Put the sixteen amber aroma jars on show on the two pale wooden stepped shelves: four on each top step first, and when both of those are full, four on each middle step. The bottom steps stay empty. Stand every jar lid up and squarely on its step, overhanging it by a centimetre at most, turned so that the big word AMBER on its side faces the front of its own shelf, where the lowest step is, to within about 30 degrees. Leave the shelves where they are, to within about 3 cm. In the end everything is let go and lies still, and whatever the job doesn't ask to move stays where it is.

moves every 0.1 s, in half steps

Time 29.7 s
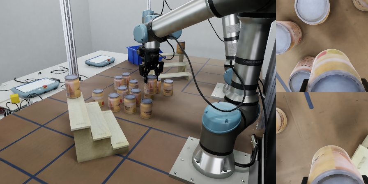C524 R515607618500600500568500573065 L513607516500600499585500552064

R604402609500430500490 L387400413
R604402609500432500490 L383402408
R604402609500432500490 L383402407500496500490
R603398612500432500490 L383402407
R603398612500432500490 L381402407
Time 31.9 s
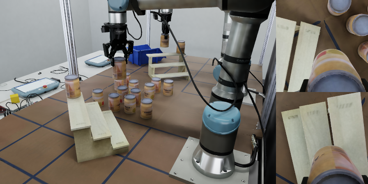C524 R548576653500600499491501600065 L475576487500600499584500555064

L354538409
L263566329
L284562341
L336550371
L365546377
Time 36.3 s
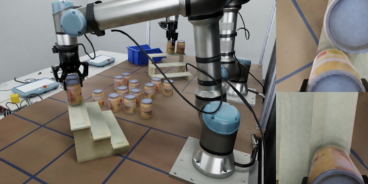C524 R563592669500600500466500594065 L430592457500600500584500555064

R500508500500500500510 L501506497500500500510
R500506500500500500510 L501504497500500500510
R502496499498500501506 L502492499500500500507
R502486499 L502484499
R502464499 L502462499
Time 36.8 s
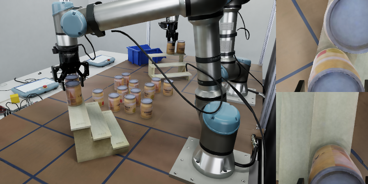C524 R563592669500600500466500594074 L430592456500600500584500555074

R500442500 L500440500
R500416500500494500500 L510416503
R500398500500490500500 L520396508500502500500
R494398496500480500504 L546396515500504500505
R491402493500472500500 L569400526500506500505
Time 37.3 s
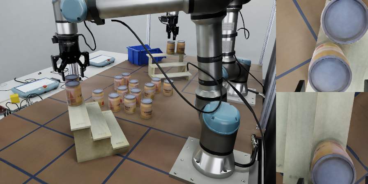C524 R563581669500600500462500593074 L432581457500600500584500554074

R484416487500468500509 L579414529500508500509
R479430482500468500509 L579428529500508500509
R479448484500474500510 L564446523500506500509
R482462485500478500509 L552460519500504500508
R488476490500486500505 L535476513500504500505
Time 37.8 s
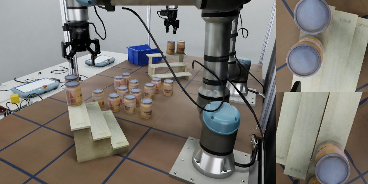C524 R560571667500600500449500586085 L442571460500600500586500551084

R492486495500492500500 L522486509
R495492498 L513492506
R497496499 L508496504
L505496502
L503498501
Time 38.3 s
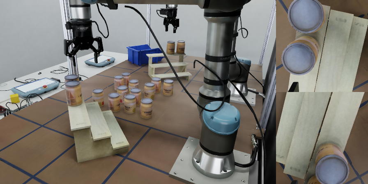C524 R560569667500600500447500585088 L444570461500600500586500550087

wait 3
L503510520
L513542572
L533590648
L567646729
L563630703
L608664748
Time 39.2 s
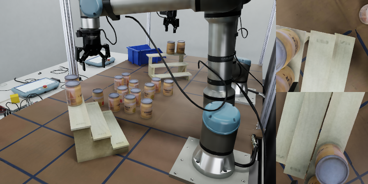C524 R559569667500600500447500585088 L449583483500600500586500550087

L590626687
L639658722
L612622668
L661648695
L629614644
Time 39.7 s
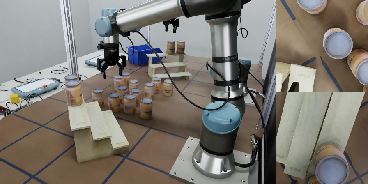C524 R559569667500600500447500585088 L467603513500600499586501550087

L667632658
L680632647
L646604613
L626586588
L581556553
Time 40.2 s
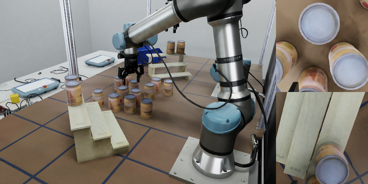C524 R559569667500600500447500585088 L489620532500600499586501550087

L550534531
L528520518
L514510508
L506506504
hold
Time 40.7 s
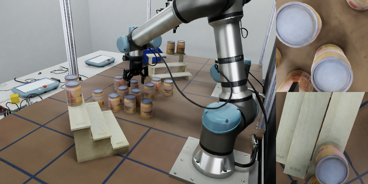C524 R559569667500600500447500585088 L494623535500600499586501550087

hold
hold
L497500497
L497498497
L497498497
L497498497
L497498497
L497498499
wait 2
R479510495500494500500
R424534483500478500500
R340574458500454500500
R248624416500430500500
R278610422502438499500
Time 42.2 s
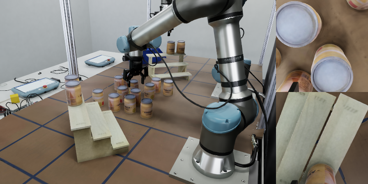C524 R544577663500600500435500576088 L494623535500600499586500550087

R329586435502454499500
R292614391500442500500
R342590411500456500500
R277638345500434500500
R325612370500448500500
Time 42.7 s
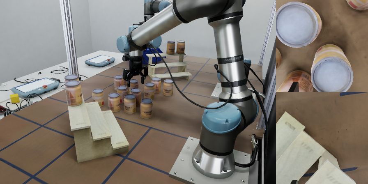C524 R515593648500600500416500554088 L494623535500600499586500550087

R284650306500432500500
R337618345500446500500
R321644297500438500500
R369610341500452500500
R371620322500450500500
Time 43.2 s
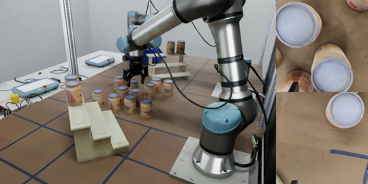C524 R488612622500600500404500527088 L494623535500600500586500550087

R396604344500458500500
R425578383500470500500
R452552422500480500500
R473530456500490500500
R485514478
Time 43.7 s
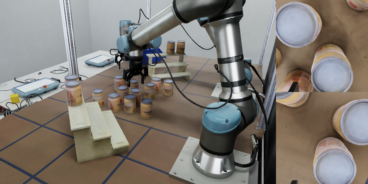C524 R478623606500600500401500512088 L494623535500600500586500550087

R492508490
R496504495
R497502497
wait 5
R498514501 L500512500500498500500
R499524503 L500522500
R499534503 L500532500500496500500
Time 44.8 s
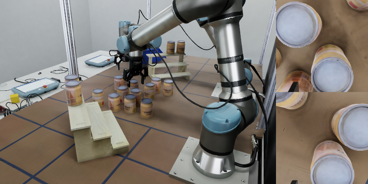C524 R477624605500600500401500512088 L494624535500600500586500551087

R501540502 L500542500
R503544501500500500495 L499546498500496500495
R503546501500500500495 L499548498500498500495
R503548501500500500494 L499548498500498500494
R503548501 L499548498
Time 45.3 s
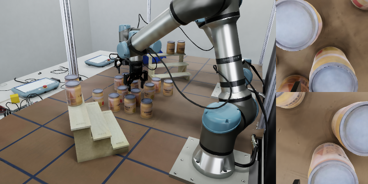C524 R477630605500600500401500512083 L494630535499600500585501552082

R504544501 L500544500
R504540501 L500540500
R504532501 L500532500
R503526501 L500528500
R503516501 L500518500
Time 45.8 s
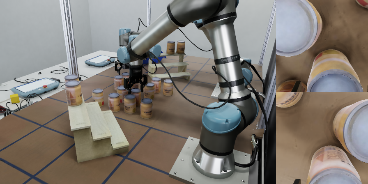C524 R477635605500600500401500512082 L494635535499600500585501552081

R503508501 L500510500
R503502501500500500460 L500502500499500498460
R503496501500500500460 L500496500499500498460
R503494501500500500460 L499492498499500498460
R503490501 L499490498
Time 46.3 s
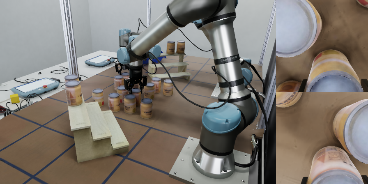C524 R477636605500600500401500512065 L494636535500600500585500552065

R503486501500500500460 L499486498500500500460
R503482501499500498460 L498484501500500500460
R501472502500500500460 L498476501500500500460
R501466502500500500460 L498470501500500500460
R501444502500508500490 L498448501
